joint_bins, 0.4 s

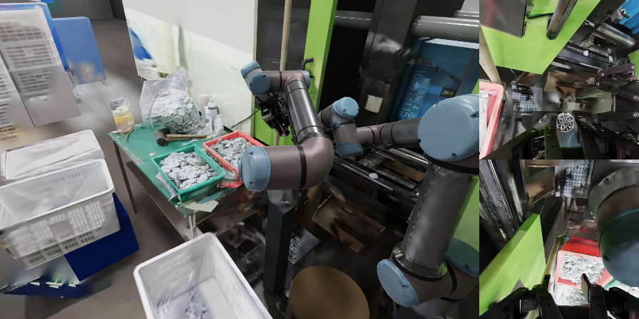R joints 156 -83 116 -167 -81 -26, 101 346 268, 13 70 -70, -98 -3 -21, 50. L joints 144 -144 128 -66 -120 -129, 54 386 288, 32 -39 -86, 3 -91 42, 29. Camera -730 -274 823, 52 65 -56, 78 -63 0

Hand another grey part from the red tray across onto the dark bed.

129 127 129 126 129 125 145 128 128 128 128 128 128 53
